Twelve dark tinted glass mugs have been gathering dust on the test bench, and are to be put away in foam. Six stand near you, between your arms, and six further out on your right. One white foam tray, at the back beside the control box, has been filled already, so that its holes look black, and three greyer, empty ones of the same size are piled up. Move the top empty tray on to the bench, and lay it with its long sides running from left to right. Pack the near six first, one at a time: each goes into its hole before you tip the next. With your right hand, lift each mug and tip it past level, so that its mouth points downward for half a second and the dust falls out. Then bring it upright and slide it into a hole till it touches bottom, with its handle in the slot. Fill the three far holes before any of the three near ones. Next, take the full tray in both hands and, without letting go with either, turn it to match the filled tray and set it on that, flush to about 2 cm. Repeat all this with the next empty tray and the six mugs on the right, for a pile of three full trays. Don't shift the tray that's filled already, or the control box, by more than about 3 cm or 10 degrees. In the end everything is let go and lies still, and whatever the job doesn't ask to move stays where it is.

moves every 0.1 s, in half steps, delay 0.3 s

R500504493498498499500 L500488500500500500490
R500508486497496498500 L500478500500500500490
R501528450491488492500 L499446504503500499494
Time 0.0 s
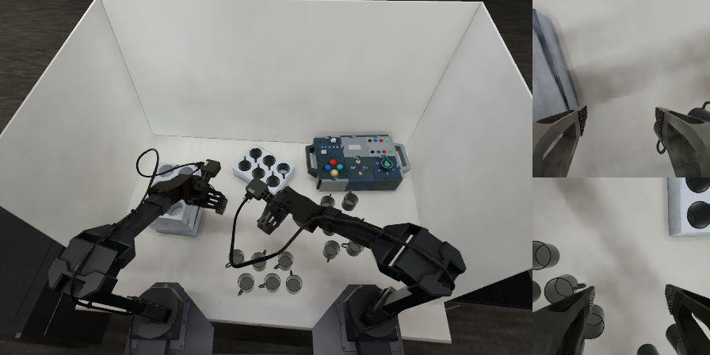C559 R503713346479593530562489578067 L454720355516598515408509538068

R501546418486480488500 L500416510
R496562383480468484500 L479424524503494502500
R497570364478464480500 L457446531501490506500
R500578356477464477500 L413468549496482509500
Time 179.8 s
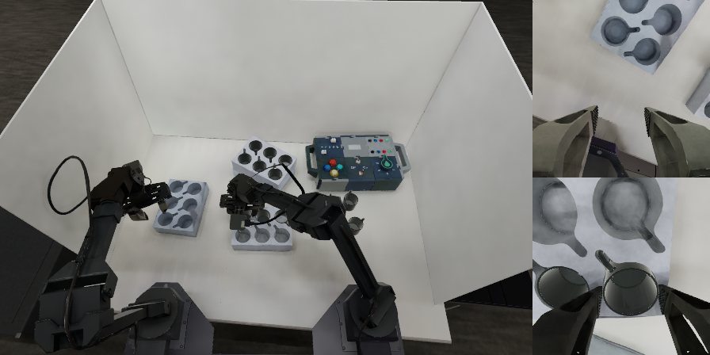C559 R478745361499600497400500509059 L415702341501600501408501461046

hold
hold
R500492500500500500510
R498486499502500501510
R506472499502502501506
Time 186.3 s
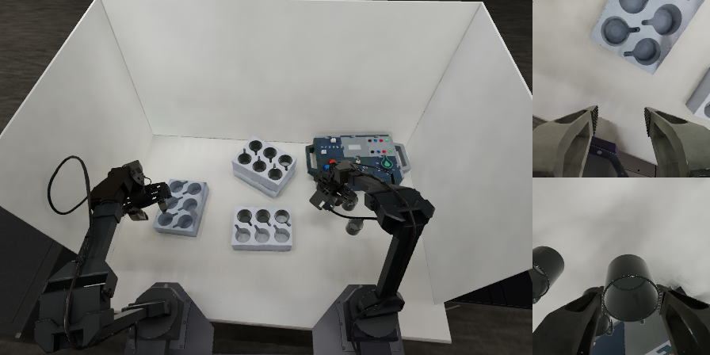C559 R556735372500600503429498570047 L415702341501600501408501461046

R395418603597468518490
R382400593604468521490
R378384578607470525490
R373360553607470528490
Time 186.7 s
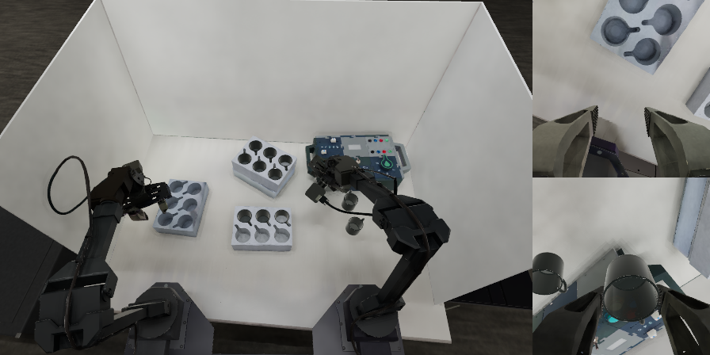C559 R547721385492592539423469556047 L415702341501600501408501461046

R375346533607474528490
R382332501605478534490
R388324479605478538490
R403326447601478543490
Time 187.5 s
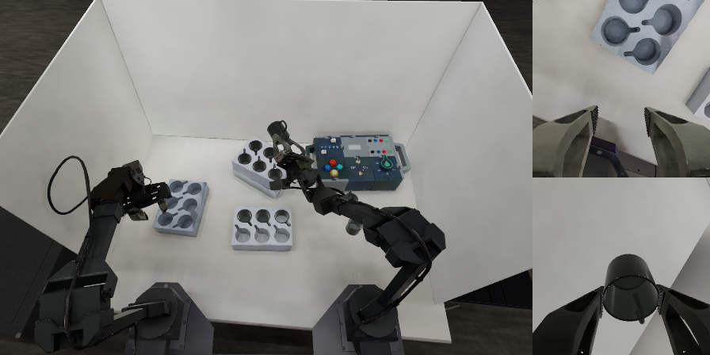C559 R509672393455484588441431458047 L415702341501600501408501461046

R484460467527494514490
R492480487513498506490
R493486495507500505490
R492490497
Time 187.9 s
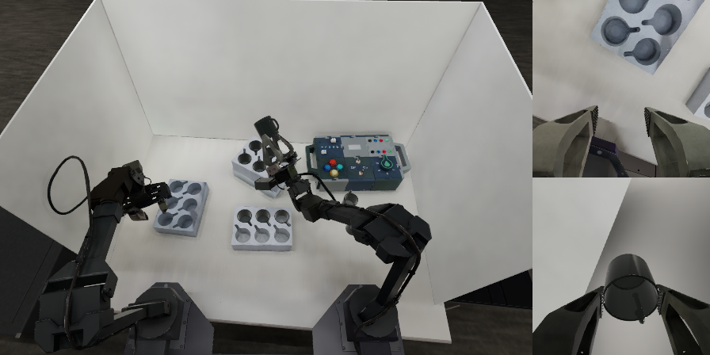C559 R501655380455444570458444429047 L415702341501600501408501461046

R491490499
R491490499
R491490499
R494492498
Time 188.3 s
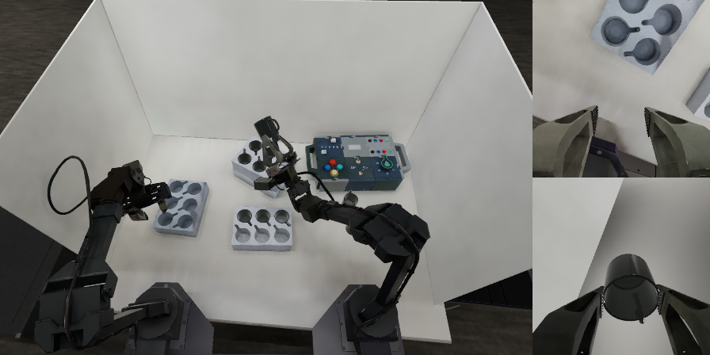C559 R501655379456443570459444428047 L415702341501600501408501461046

R497494498
hold
hold
hold
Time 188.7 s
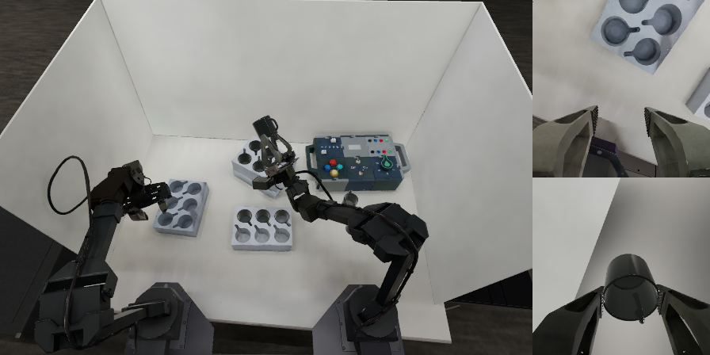C559 R500654379456442568460445427047 L415702341501600501408501461046

hold
R496510499496498495490
R493516500491498492490
R480562498471498475490
R470600491454496458490
R466642469438492442490
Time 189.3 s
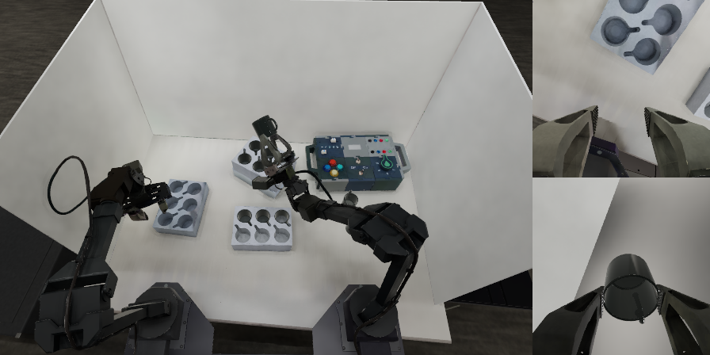C559 R500655379455443569459444428047 L415702341501600501408501461046

R468670451428490431490
R481688426423486425490
R494692406421482424490
R517686380424480423490
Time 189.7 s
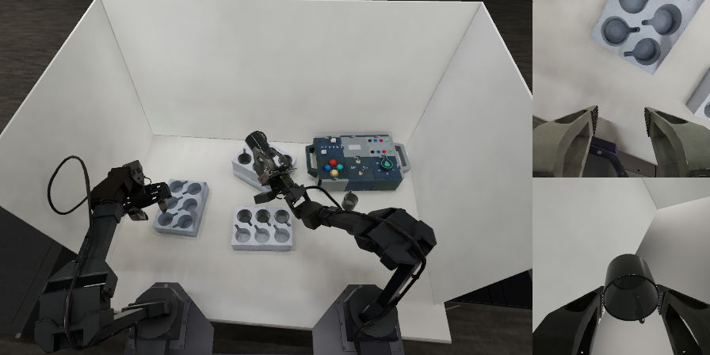C559 R494673378443478579445439443047 L415702341501600501408501461046

R531680364425478422490
R546654359432478426490
R553630364437478432490
R543594399454486451490
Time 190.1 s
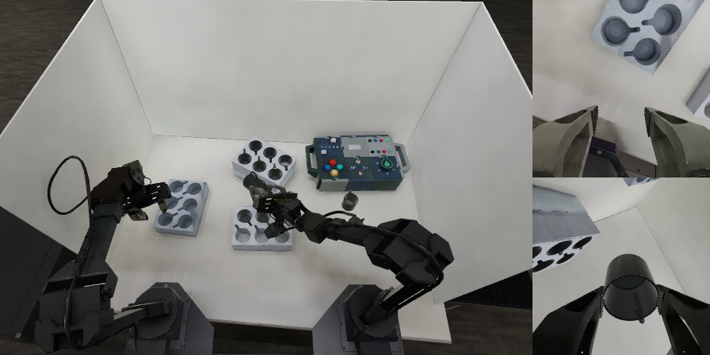C559 R492705362439541568423448463047 L415702341501600501408501461046

R528568432467492467490
R515548461479496478490
R503540478484498484490
R501526488490500490490
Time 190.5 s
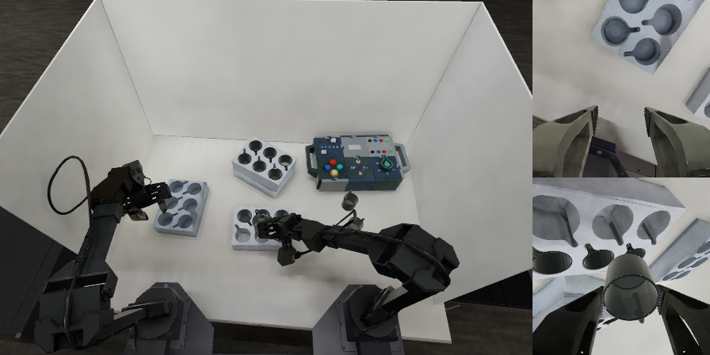C559 R497725342454579541412466467047 L415702341501600501408501461046

R502514494493500495490
R503510495
R507508497
R507508497
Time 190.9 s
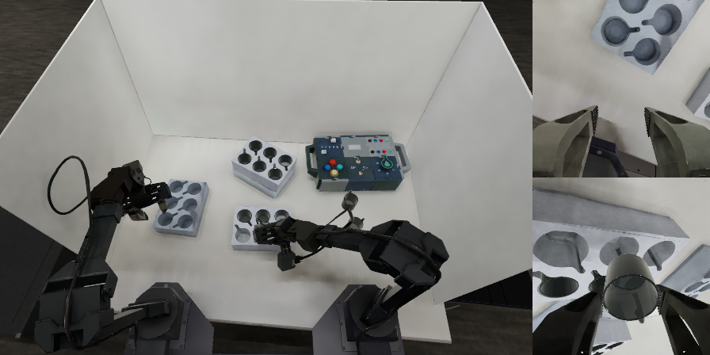C559 R497730339459585534410470468047 L415702341501600501408501461046

R508506498
R507506497
R506504499
R506504499
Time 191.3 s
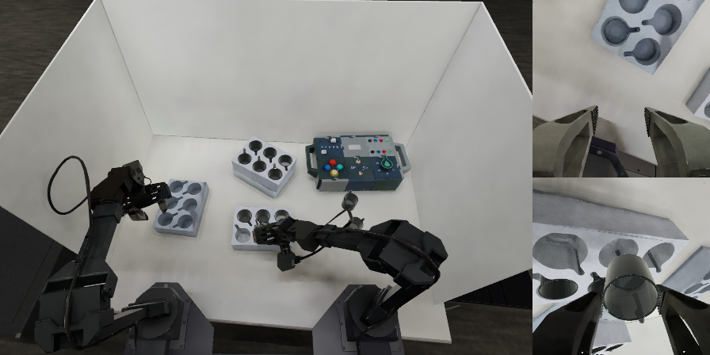C559 R497730339460585533410470468047 L415702341501600501408501461046

R506504499
hold
hold
hold
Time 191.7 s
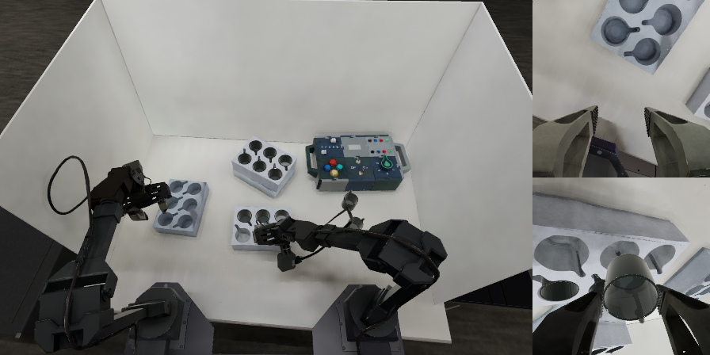C559 R497731338460586533410470468047 L415702341501600501408501461046

R503506502498500496490
R507512505495500494490
R502516504493500493490
R497514505493502493490
R492510504495500494490
R492508504495500494490
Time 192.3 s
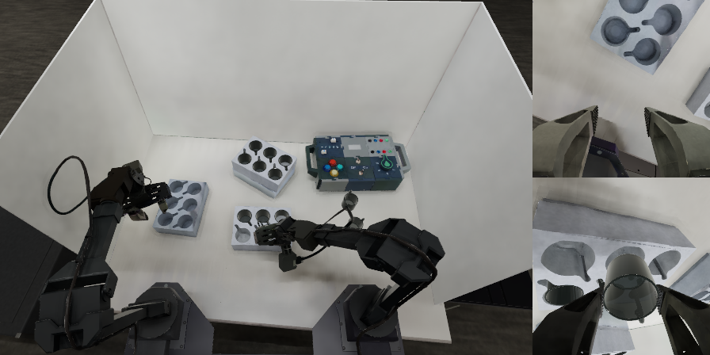C559 R499733338463588531409472469047 L415702341501600501408501461046

R494506501495500494490
R497506498493500493490
R499504497491500492490
R502504497491500489490
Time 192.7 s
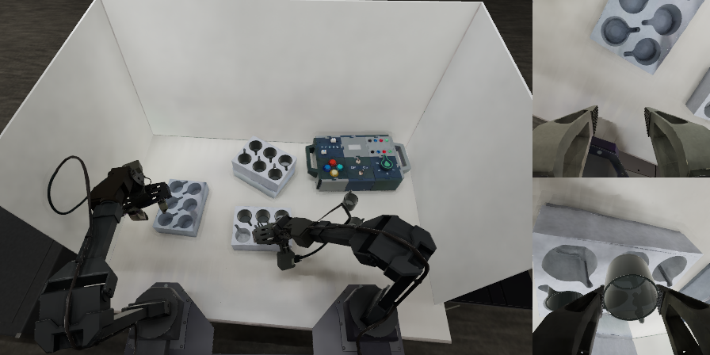C559 R498735339466590527408475470047 L415702341501600501408501461046

R503506495489500488490
R505506496487502486490
R506506495486502485490
R509508494484502484490
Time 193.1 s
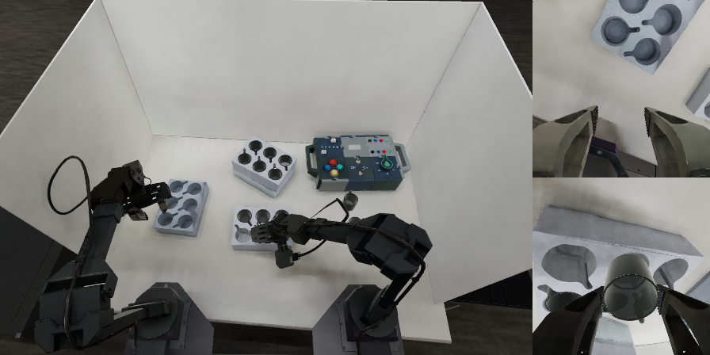C559 R498735339470593524407478470047 L415702341501600501408501461046

R508508496484502481490
R508508496484502481490
R508510496482502480490
R505510496482500480490
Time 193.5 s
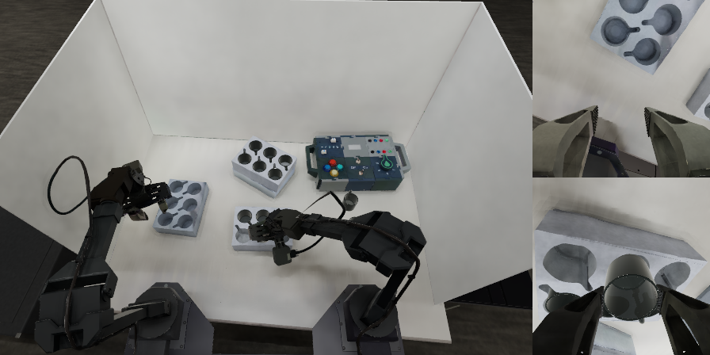C559 R497735339478596516405483472047 L415702341501600501408501461046

R504512498482500480490
R504514498482502480490
R503518499485502483490
R499516502489500485490
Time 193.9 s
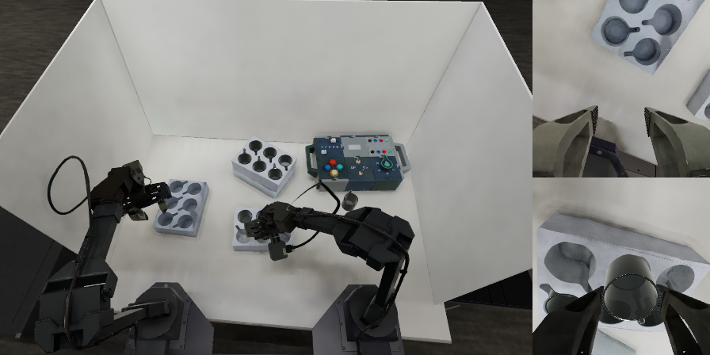C559 R497736339486599509404489473047 L415702341501600501408501461046

R498518503492500490490
R497516505496502495490
R494516505
R492514509
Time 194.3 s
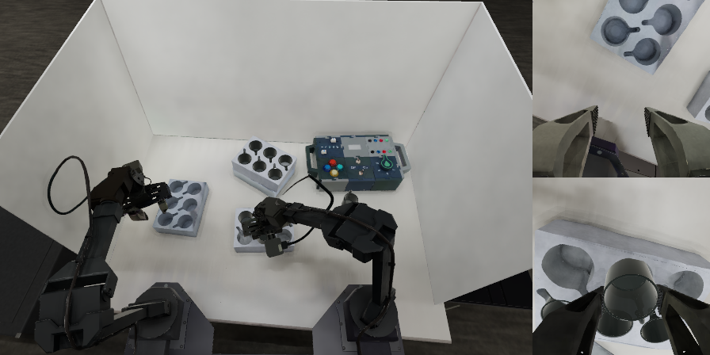C559 R497740339497600499404497474047 L415702341501600501408501461046

R489514509
R485512511
R486504510
R490498508
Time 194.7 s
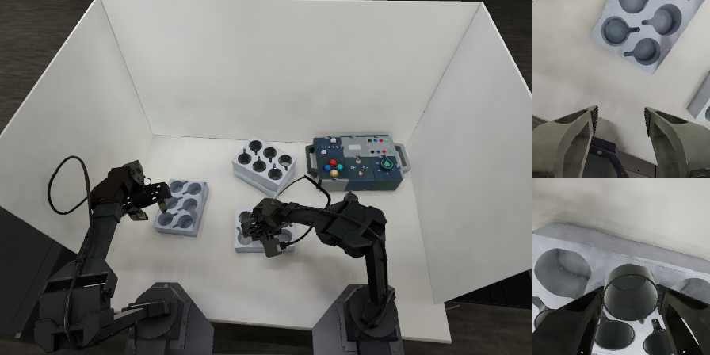C559 R497743339499600498403498474047 L415702341501600501408501461046

R489496509
R489496509
R490496508
R490496508
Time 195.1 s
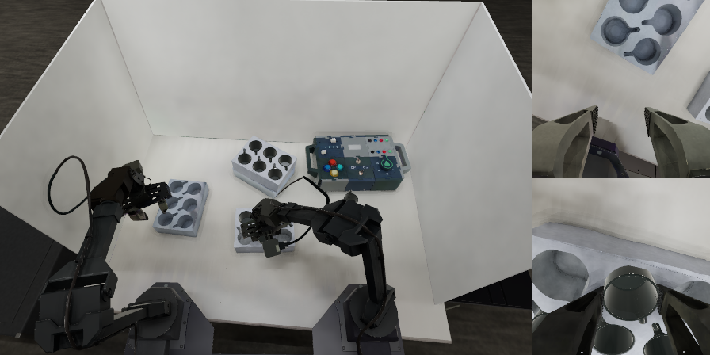C559 R496745339499600498403498474047 L415702341501600501408501461046

R490496508
R490496508
R490496508
R490496508
R490496508
R490496508
R490496508
R490496508503500502514
R489496509503500502511
R490496508503500502508
R485496507
R488498506
R488498506
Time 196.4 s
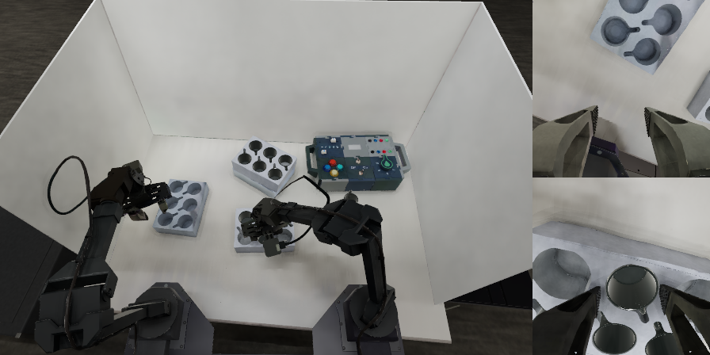C559 R497745340499600498403499474056 L415702341501600501408501461046

R488492506502500504512
R488486506502500504512
R494470505502504504507
R507456505503508502500
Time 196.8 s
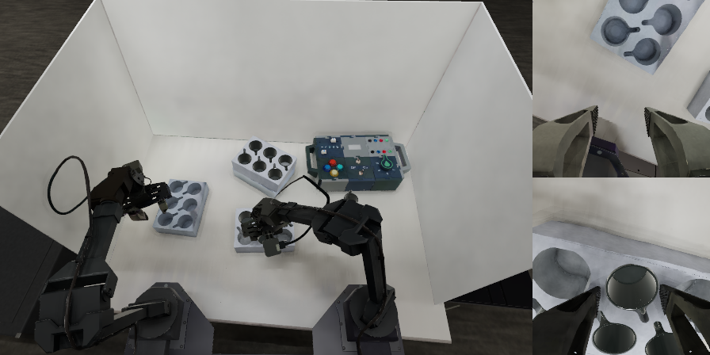C559 R497745340499600498403499474058 L415702341501600501408501461046

R545456512503526502500
R583468514503544499500
R626482519503562499500
R644488520503570499500
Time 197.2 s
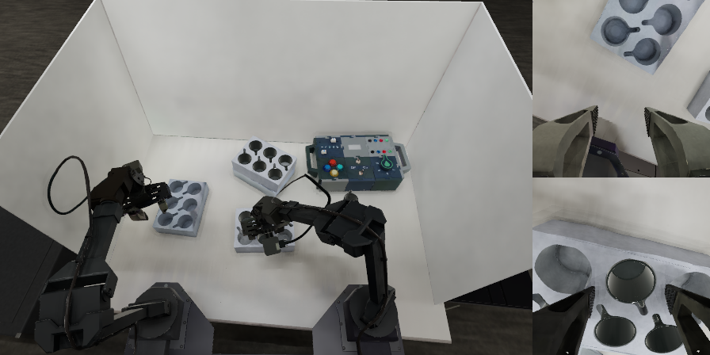C559 R497742340498600498403498478067 L415702341501600501408501461046

R653490518503574499500
R654492516503576499500
R654494516503576499500
R654494516503576499500
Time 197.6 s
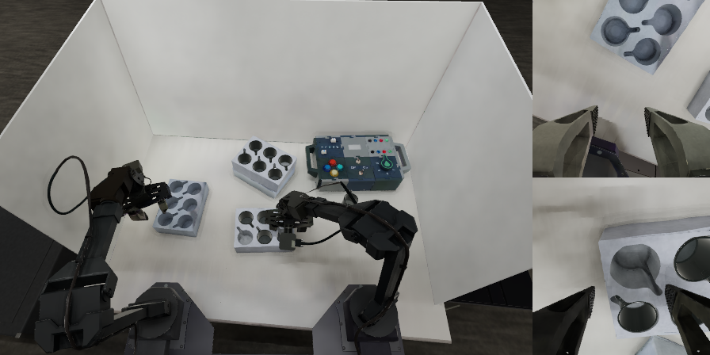C559 R523739344498600499402499522067 L415702341501600501408501461046

R654496516501576498500
R655496515501576498500
R643498514501572498500
R635500513501568498500
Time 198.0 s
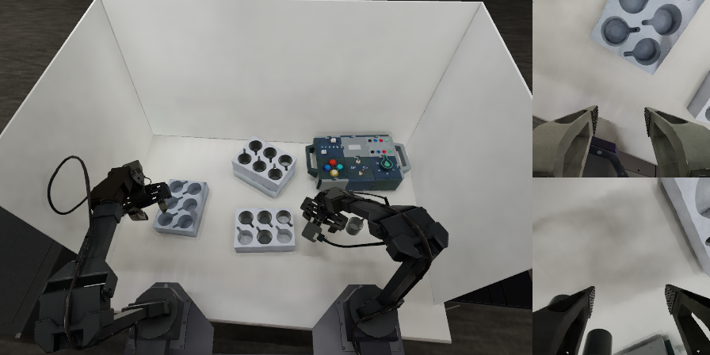C559 R547739348499600501420499560067 L415702341501600501408501461046

R595502507501548498500
R562500509501530498500
R525500510502514501500
R510498510502506501500
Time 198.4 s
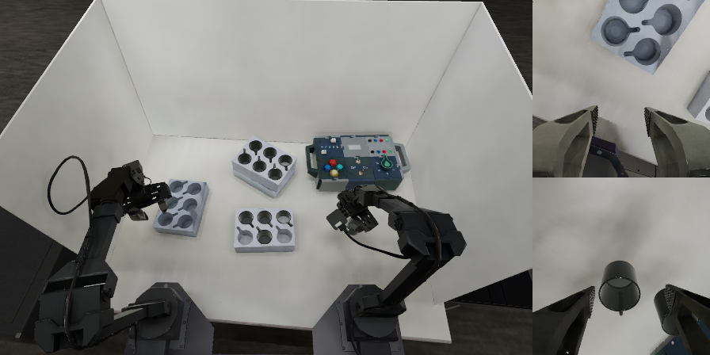C559 R573739350500600501453499588067 L415702341501600501408501461046

R503498507
R500498507
R498496506
R498496506
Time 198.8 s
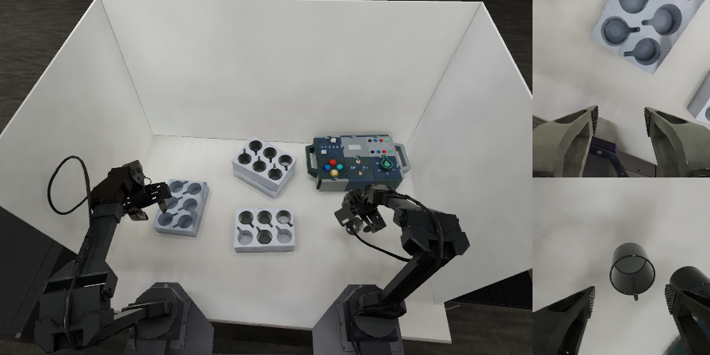C559 R579740350500600501461499592067 L415702341501600501408501461046

R499496504
R501498503
hold
hold
hold
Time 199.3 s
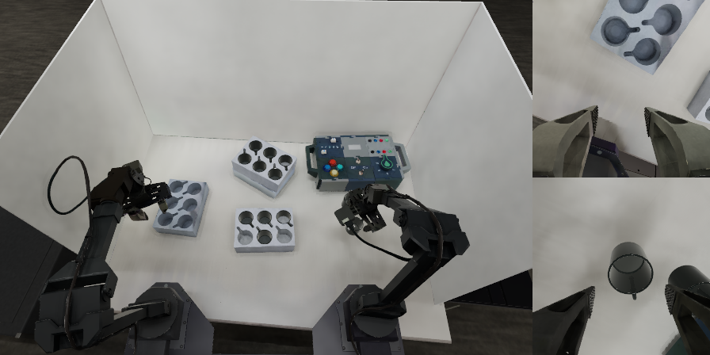C559 R579739351500600501462499592067 L415702341501600501408501461046

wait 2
R497502501
R497508501
R496526499
R493542495
R495550494
R494550491
R495536489
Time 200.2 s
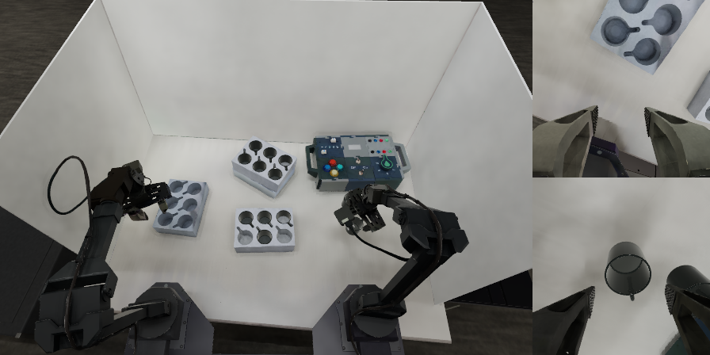C559 R579741352500600503462497592067 L415702341501600501408501461046

R495524487
R495514487496500499490
R496510485496500499490
R495508487496498499494
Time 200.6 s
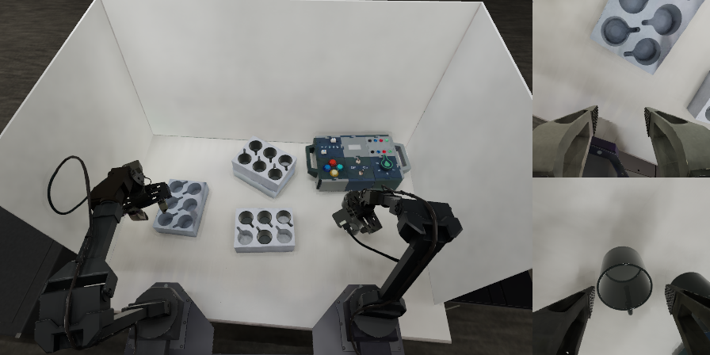C559 R579748353500600504462497592067 L415702341501600501408501461046

R495508487
R495508487
R495506489
R497504493498500499479
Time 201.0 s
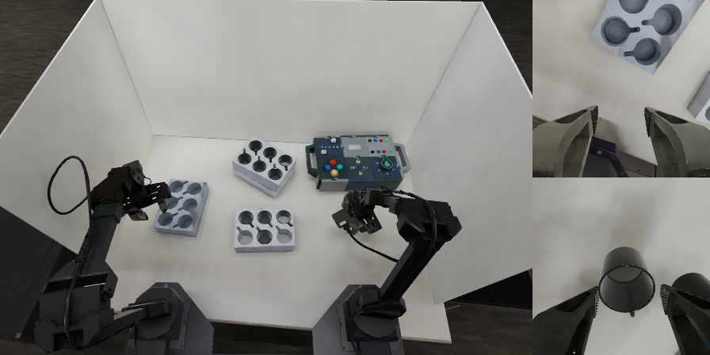C559 R579748352500600503462497592058 L415702341501600501408501461046

R499502497500500500479
R498500499500500500488
R500500500500500500488
R500500500500500500488
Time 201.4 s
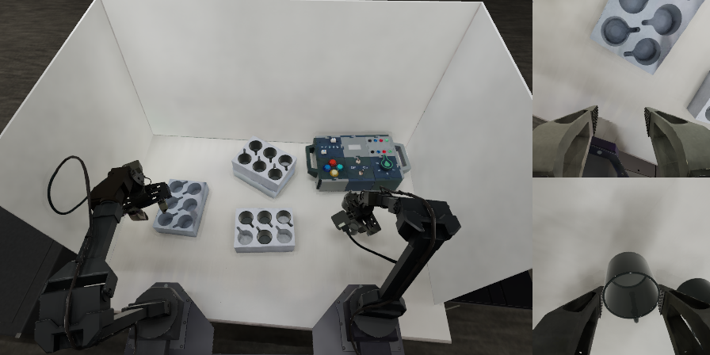C559 R578749351501600502462498592049 L415702341501600501408501461046

R500492500
R500486500
R500452500
R501420503
R501408513507498500490
R500410524513498499490
R505428569541494494490
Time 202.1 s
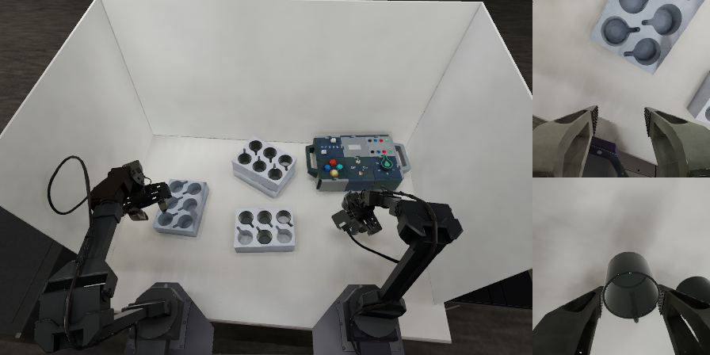C559 R578743350501600501462500593049 L415702341501600501408501461046

R509444603565492491490
R513440633588488488490
R515428644600486486490
R513400640607486482490
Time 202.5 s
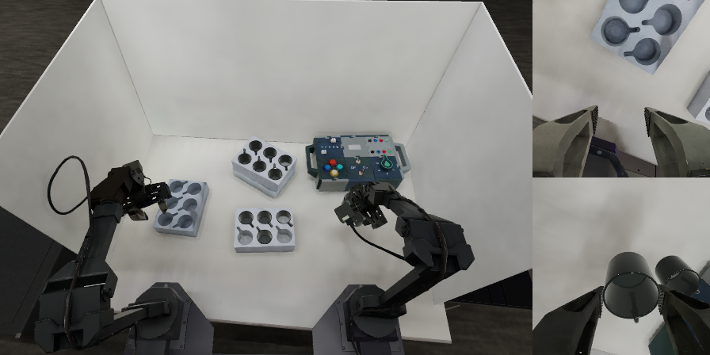C559 R579732358503598519460483590049 L415702341501600501408501461046

R513380628609490480490
R512356606610494479490
R510342587611496477490
R502332557609498476490
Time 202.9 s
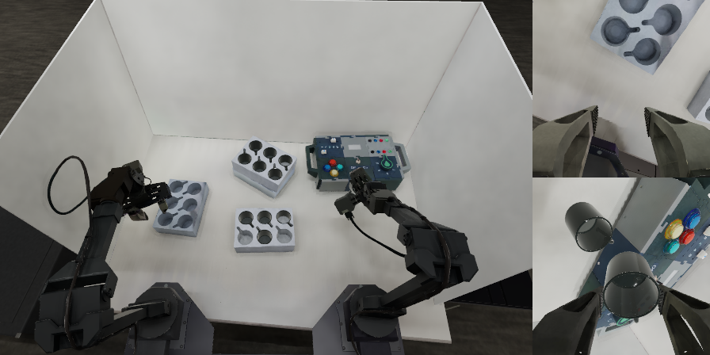C559 R580718381507569572448441561049 L415702341501600501408501461046

R498328535608498477490
R493326503608500477490
R492328480608500477490
R488354460594502480490
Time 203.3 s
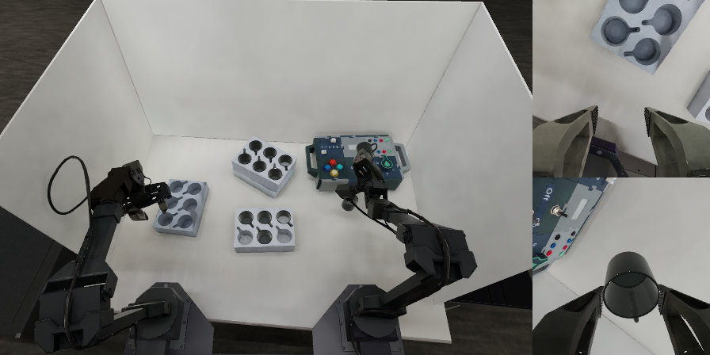C559 R581691392511509599436424514049 L415702341501600501408501461046

R489376453582502484490
R491418464553500490490
R495448479531500494490
R499470494515500496490
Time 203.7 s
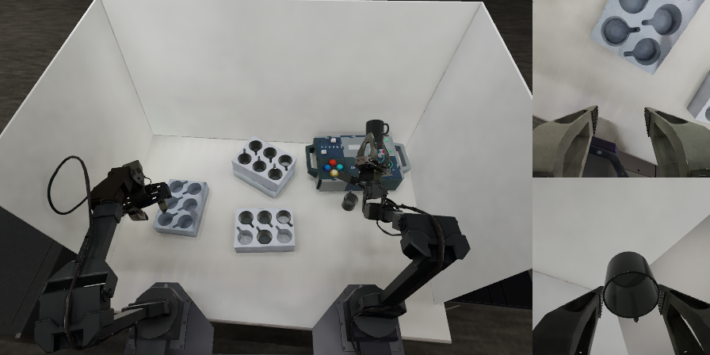C559 R580667386510453588427437474049 L415702341501600501408501461046

R498480499509500497490
R499484502507500500490
R501484503507500500490
R501484503506500499490
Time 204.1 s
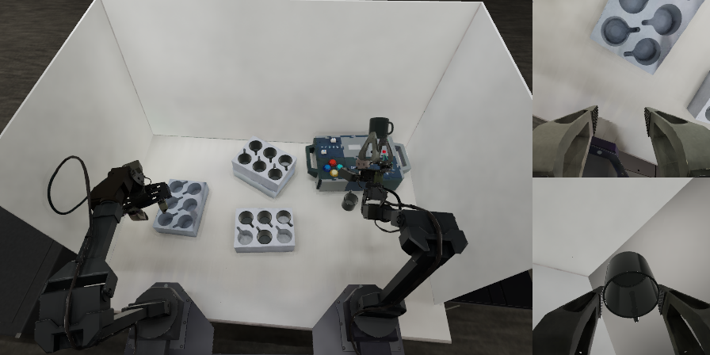C559 R579662383509444582426441468049 L415702341501600501408501461046

R501484503506500499490
R501488503
R500490500
R500494500
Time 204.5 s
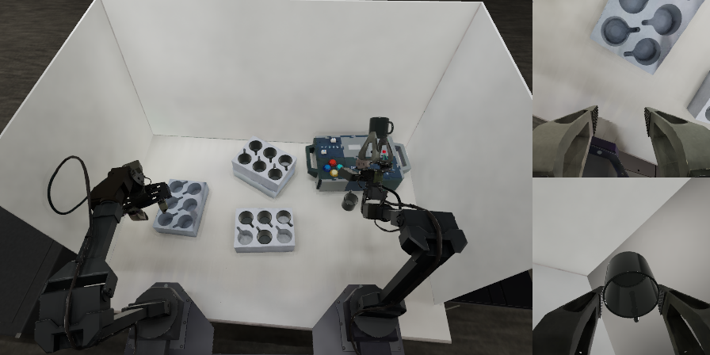C559 R579662384509443582425442468049 L415702341501600501408501461046

R500494500
R500496500
hold
hold
